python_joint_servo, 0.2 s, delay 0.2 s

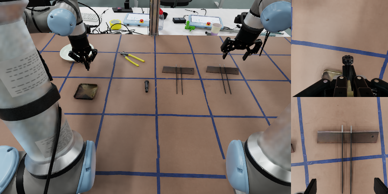R joints 76 -83 113 -128 -88 -9, 544 -362 143, 12 -1 -99, -9 -100 0, 89. L joints -80 -105 -112 -54 90 1, 536 339 91, 0 0 -100, 17 -99 0, 8. Camera -90 41 591, 65 1 -76, 2 -100 1
right.servo_j([1.328, -1.440, 1.975, -2.232, -1.542, -0.149])
right.gripper.move(0.089)
left.servo_j([-1.388, -1.830, -1.949, -0.949, 1.578, 0.016])
left.gripper.move(0.008)

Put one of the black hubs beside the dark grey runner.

left.servo_j([-1.706, -1.899, -1.934, -0.889, 1.575, -0.204])
left.gripper.move(0.006)
